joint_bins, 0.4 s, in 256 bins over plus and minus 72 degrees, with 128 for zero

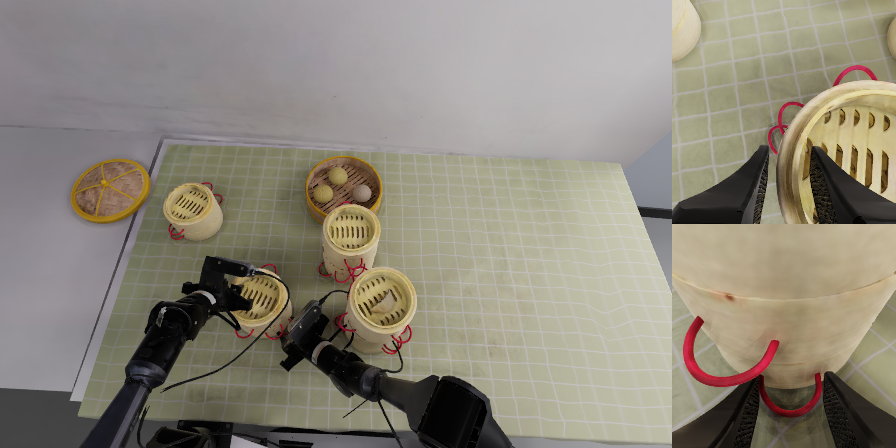R joints 61 119 -56 17 -24 -12, 252 136 28, 47 67 -57, 82 -57 0, 41. L joints -8 71 -46 -4 36 8, 309 256 147, 52 -10 -85, -20 -98 -1, 27. Camera 76 19 926, 46 2 -89, 7 -100 1

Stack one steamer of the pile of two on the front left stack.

128 128 128 128 128 128 0 128 122 127 128 128 128 72
